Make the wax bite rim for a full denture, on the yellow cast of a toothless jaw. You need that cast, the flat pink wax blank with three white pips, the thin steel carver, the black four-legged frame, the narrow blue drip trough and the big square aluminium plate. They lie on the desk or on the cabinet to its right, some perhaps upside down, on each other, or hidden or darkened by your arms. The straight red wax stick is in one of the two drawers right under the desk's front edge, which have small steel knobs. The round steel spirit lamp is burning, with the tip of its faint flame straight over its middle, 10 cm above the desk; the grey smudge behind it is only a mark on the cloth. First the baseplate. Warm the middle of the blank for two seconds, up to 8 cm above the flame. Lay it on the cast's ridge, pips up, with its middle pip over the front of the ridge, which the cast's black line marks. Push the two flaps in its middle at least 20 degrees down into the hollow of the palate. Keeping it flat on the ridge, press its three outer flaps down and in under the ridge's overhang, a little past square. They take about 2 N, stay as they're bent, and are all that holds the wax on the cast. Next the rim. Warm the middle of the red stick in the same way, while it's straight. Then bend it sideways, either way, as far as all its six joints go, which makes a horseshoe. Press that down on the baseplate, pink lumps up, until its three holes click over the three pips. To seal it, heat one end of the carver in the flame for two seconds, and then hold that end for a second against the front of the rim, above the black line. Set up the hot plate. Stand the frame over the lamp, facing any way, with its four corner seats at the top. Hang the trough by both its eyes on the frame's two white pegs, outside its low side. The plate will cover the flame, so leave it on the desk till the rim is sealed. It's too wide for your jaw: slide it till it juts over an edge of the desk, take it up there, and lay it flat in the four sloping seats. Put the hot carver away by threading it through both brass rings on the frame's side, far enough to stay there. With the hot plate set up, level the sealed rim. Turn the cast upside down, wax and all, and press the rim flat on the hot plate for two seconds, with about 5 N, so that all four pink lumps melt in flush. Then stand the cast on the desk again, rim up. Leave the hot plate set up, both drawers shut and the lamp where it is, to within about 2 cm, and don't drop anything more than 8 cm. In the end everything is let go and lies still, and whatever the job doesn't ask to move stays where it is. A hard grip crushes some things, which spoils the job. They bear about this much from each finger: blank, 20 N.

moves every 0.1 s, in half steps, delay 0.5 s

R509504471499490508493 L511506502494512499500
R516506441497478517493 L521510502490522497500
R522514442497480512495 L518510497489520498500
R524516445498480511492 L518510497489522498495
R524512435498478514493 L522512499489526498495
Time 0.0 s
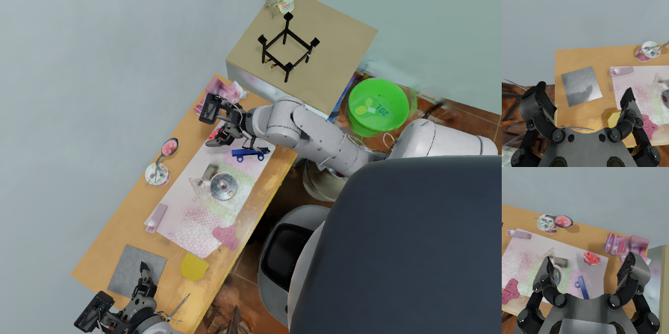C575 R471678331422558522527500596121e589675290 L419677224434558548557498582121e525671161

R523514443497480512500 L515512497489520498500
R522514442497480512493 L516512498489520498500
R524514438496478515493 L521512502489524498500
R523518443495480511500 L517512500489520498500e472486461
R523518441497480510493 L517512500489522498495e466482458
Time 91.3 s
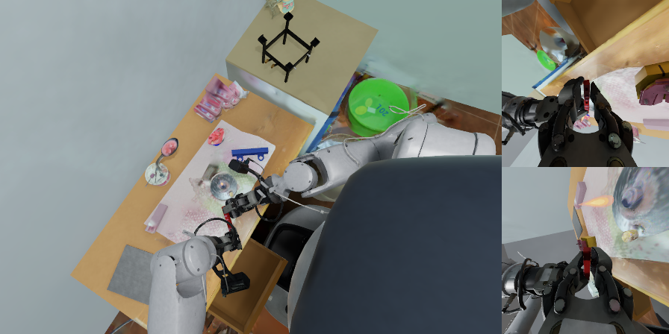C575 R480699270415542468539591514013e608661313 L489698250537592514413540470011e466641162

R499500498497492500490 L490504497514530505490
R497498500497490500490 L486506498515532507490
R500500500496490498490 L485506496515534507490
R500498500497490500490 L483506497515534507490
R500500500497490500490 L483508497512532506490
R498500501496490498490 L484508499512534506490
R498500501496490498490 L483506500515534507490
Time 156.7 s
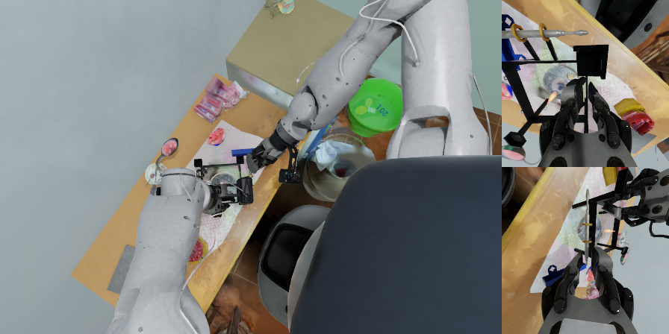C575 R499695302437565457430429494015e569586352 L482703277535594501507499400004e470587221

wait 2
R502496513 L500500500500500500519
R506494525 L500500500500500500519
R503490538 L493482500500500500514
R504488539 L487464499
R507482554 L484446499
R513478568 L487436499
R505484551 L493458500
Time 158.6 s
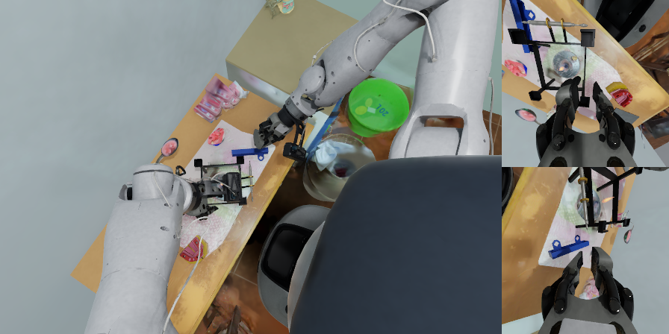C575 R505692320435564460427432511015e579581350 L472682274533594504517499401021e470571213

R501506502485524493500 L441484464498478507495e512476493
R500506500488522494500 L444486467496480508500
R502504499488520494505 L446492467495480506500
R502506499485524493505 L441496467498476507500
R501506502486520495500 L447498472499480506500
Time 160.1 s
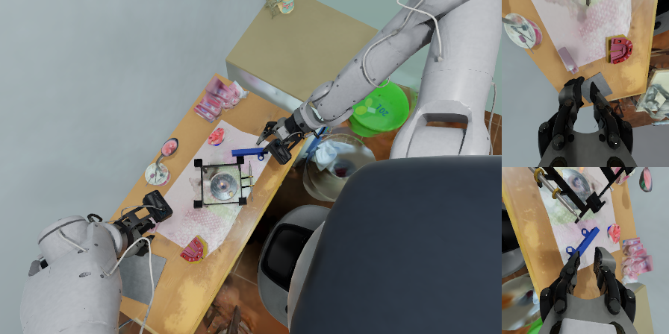C575 R507698322429567479442459570028e589589352 L430678253511599511566501425010e470564206

R503508500485522493500 L450540472499480506500
R502504499488520494500 L453538470498482504500
R500504500488520494500 L456540470496482505500
R498504501486522495500 L451544471498482507500
R498504501488522497500 L457542472498482504500
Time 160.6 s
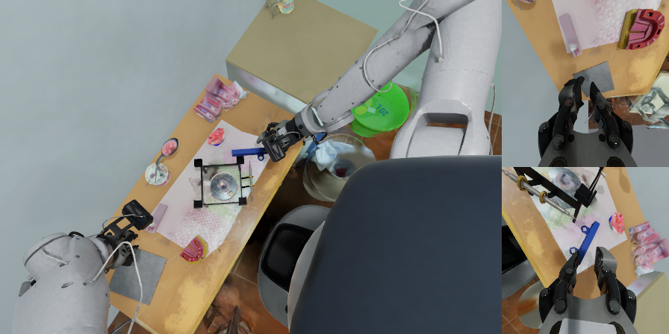C575 R508700322429569485454471584028e592591352 L418684247504599510577504436010e466570206

R499504498488522494500 L454542472498482504490
R500506500487522492500 L453542473498482504490
R497502500488518497500 L459542471498482504500
R496500501493510500500 L476526481498490504500
R497500500494510499500 L479522485498492501500
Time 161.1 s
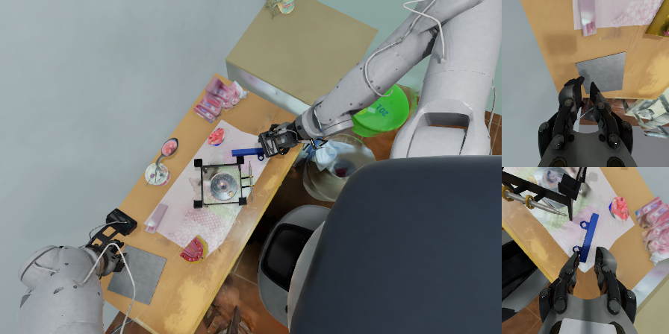C575 R509703322431572491470483594028e595595352 L406694240497600509586507450010e462580205

R498500501493512498500e498502501 L476520488500492503500
R497500500493510498500e498502501 L478522484500492503500
R498502501496506498500 L485518486498492501500
R500500500496506498500 L487514489498494501500
R500500500497506500500 L488512491498496501500
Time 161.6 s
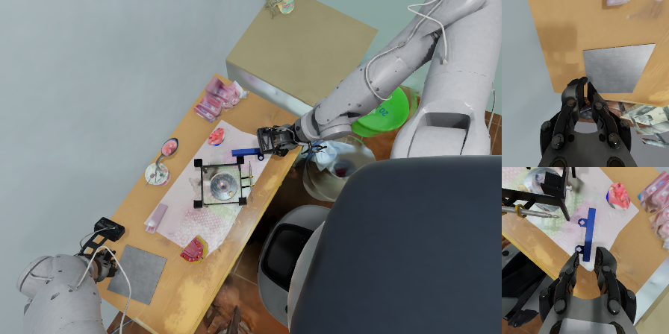C575 R510704322433574494483493598028e597598351 L397701236493599507591510461000e459590204

R497500500497504500500 L490510490498496501500
R498500501497504500500 L490510490498496501500
R498500501497506500500 L491512492500496500500
L491510492500496500500
R497498500 L495506494
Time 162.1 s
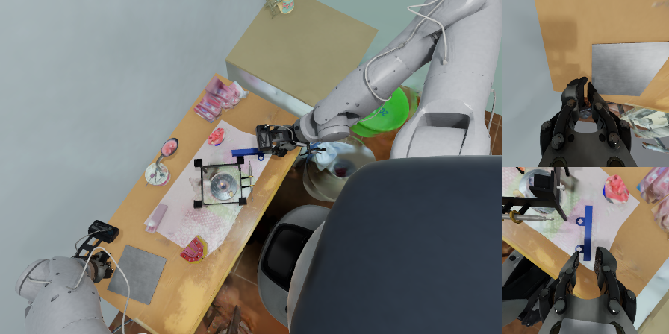C575 R510705322434575496490497599028e598599351 L392705233490599506593511466000e458596203

R496496501 L500502497
R496496501
hold
hold
hold
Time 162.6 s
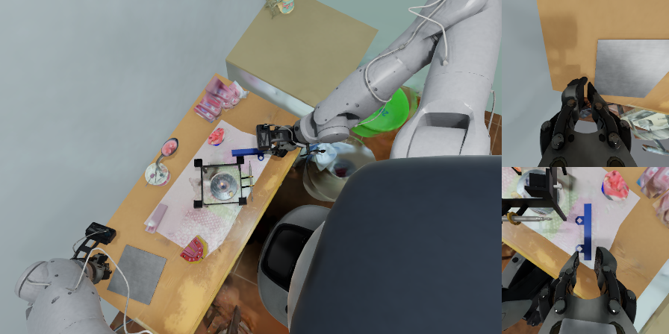C575 R511705322435576496493499600028e598600351 L390707232489599506594512468000e458599203

R487514499 L499522496
R477526499 L499538496
R478528504 L502542496
R482520503496506501500 L500532497
R481514501496506501500 L502524499
R482512503 L504520499
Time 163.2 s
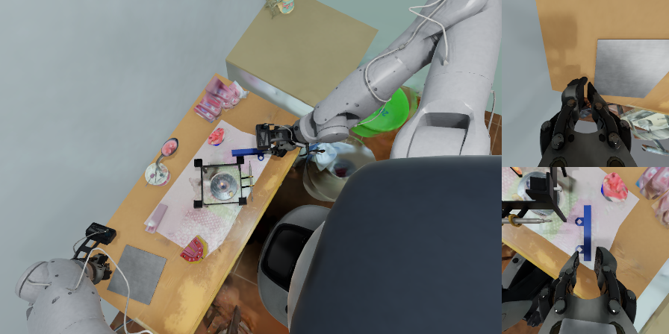C575 R509706322435576496492498600028e601604350 L390708232489599506594512468000e458601202

R487512502 L504518499
R488512501 L503514500
R490512500 L501508502
R490512500 L501504502
R491512502 L502502503
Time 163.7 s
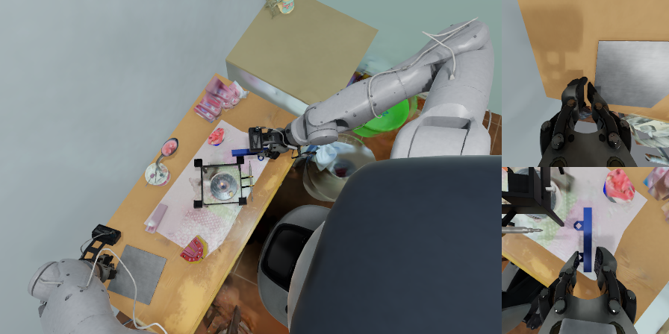C575 R505711322435576496494500600028e611622343 L390716231490599505594512469000e458608202

R494508502500500500471
R498504501502500499471
R501502502502500499483
R501502502500500500484
R503502500500500500484
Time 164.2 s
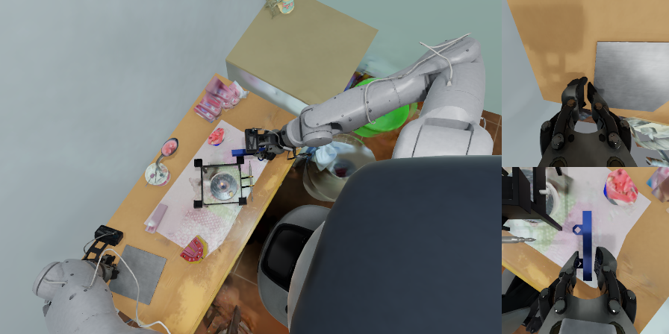C575 R502714322435576496494500600028e612629340 L391718230489599505594512469000e458610202

R503504500
hold
hold
hold
R496476501496500501490 L506500498
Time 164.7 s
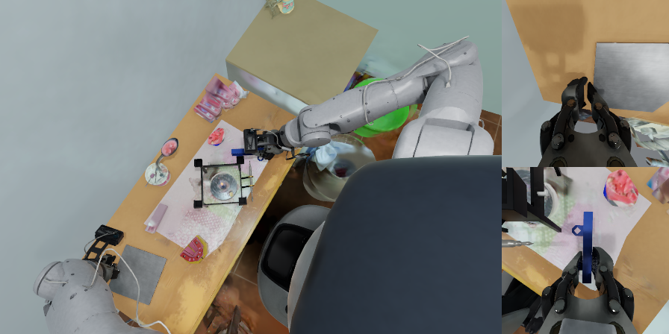C575 R502714322435576496494500600016e611629340 L391718231489599505594512469000e458609202

R488450501492500499490 L514500495
R466440505480498500490 L527500490498502494500
R452448506468496501490 L538500487496506491500
R446458517467500502490e487544489 L549500482495508489500
R450466517466502500490e484556485 L559502479495512489500
R455474513464504502490 L561502475495512489500
R458480511462504503490 L560500473496510491500e496460488
R466488508461502501490 L557500473497510492500e495458484
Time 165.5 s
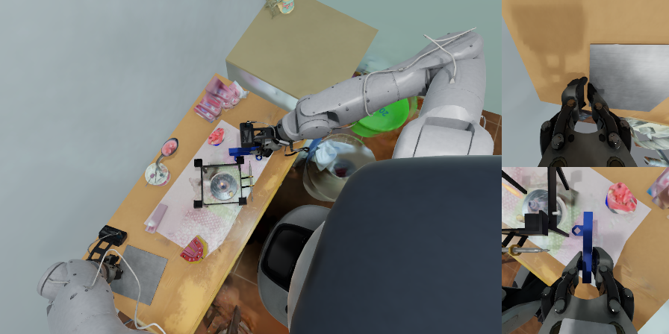C575 R498706321437576483493516598016e609628342 L395718230492600505594509466000e458604202

R469492508463500500490 L559498476498510494500
R469494508463502500490 L558500475499510498500
R470494507463502500490 L559500472499510498500
R474496505463500500490 L560500466498510497500
R474498505463502500490 L557500466499510498500e498468477
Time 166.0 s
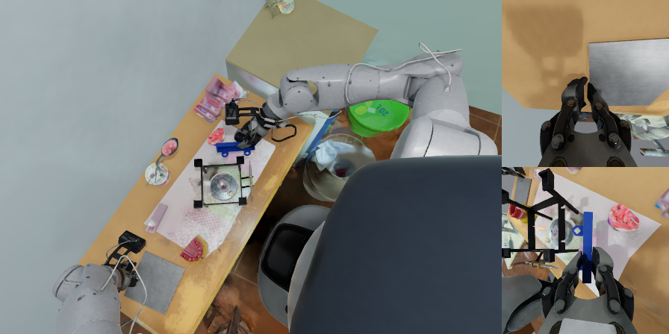C575 R489701323438567458494548587016e604639339 L410718224500600501590501456000e458595202

R474500505462502498490e447544479 L556500464499508498500e496472471
R475500503462500498490e443542477 L558498467500508497500
R471496501463502500490 L556500469500510497500
R473496500467502502490 L552500466499510498500
R482498499480502503490 L533500474
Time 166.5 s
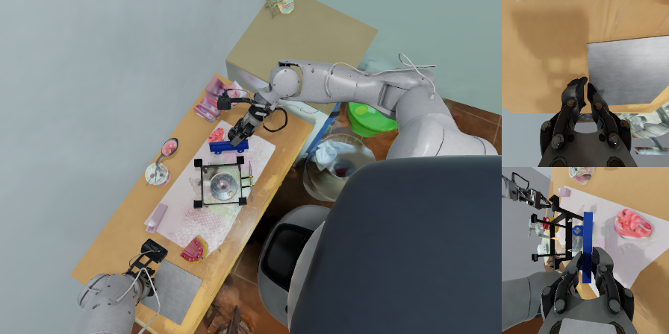C575 R484701324439550438495575566016e594649336 L423718218500600501585501447000e458585200

R486500498486502501490 L529500476499504498500
R488498494483500500490 L527500475
R488500494484500499490e474498505 L528500474499504498500
R489498495488500501490e482492509 L522500479
R495502494 L511500487e497498485
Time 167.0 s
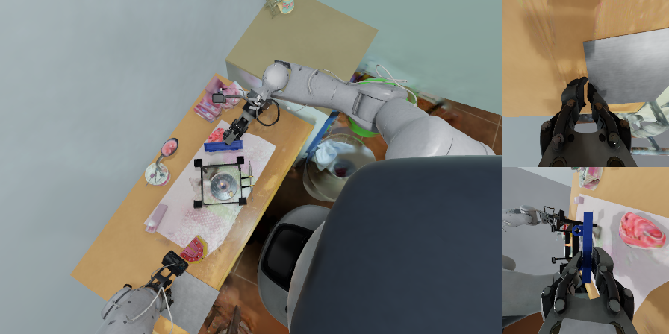C575 R480702324440531427497591541016e582656332 L436718212501600501580500440000e458580196

R497504490 L504500492e495500486
R498502487 L502502496
R500504483498498501490 L502502496
R500504483 L502502496
R498504484e503492508
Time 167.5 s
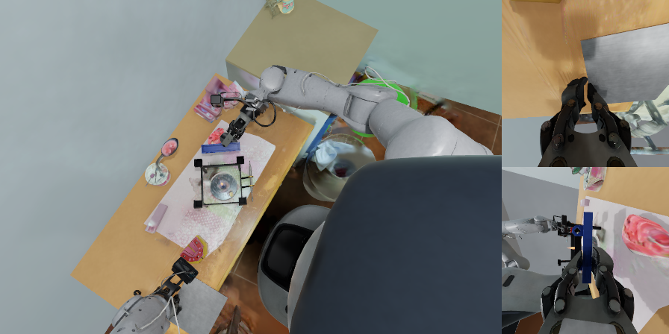C575 R479703322440523423497595531016e578657332 L441718208501600502578501438000e458578195

R499502488e503490510
R500498497
R497492502
R496492501
R497494500
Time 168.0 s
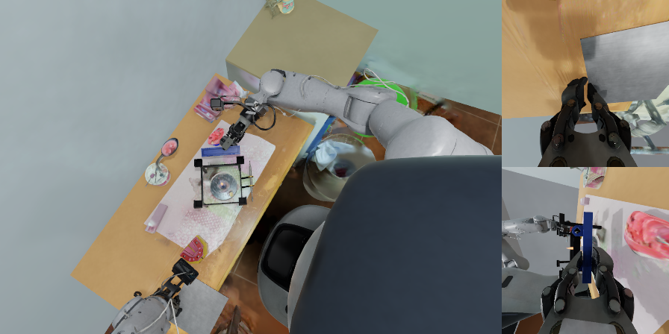C575 R478705318440522423497595530016e578657331 L441718208501600502578500438000e458578194

R497494500
R498496501
hold
hold
hold
R499500498497500500490 L495486504
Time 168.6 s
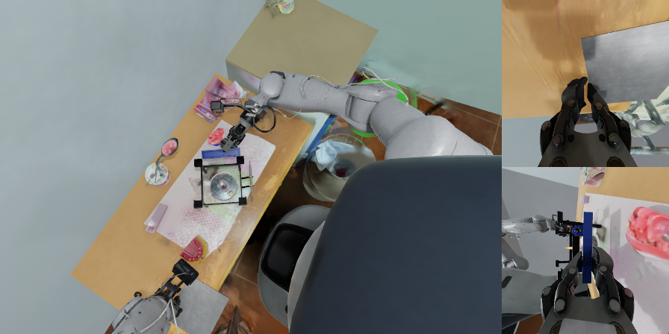C575 R478705318440522423497595530016e579656332 L441718208501600501579500438000e458578194

R499500496 L492474506
R500502493 L487470509
R500502493 L489476508
R501504492 L494488505
R502506489 L497496502
R502504489e500492507
R503504490e500492510
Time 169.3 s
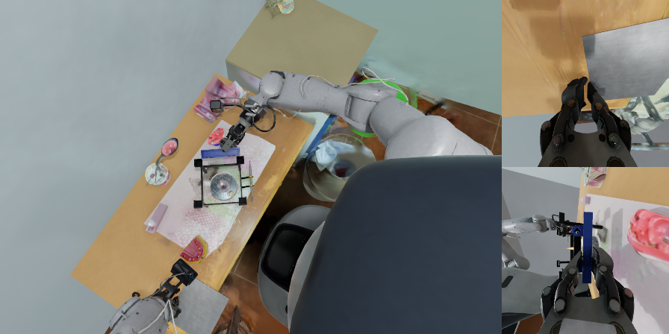C575 R478704318440521423496595530016e579656333 L440715208501600501578499438000e458576193

R505504494
R502500493
R503500490
R505504489
R505506489
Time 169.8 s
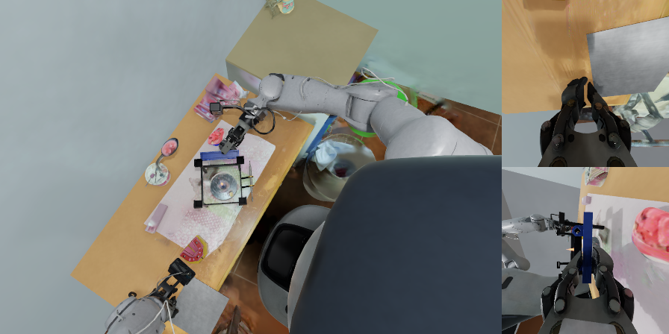C575 R478704316440521423496596529016e579656333 L440713209501600501578500438000e459574193

R503506488
R503506490
R505506494
R505504496
R503504498
